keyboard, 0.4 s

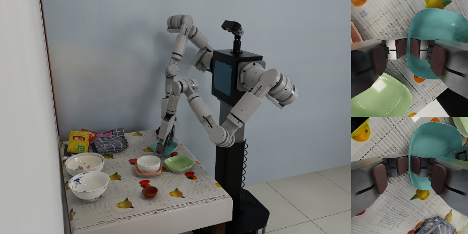R -44 848 1833, -2 93 -36, -37 -34 -86, 15. L -89 850 1715, -22 95 23, 32 -15 93, 16. Camera 881, 0 34 94, 100 0 0

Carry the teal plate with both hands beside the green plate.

R> d4 f11 w2 i1 e1 x1 L> d4 f12 w2 x1
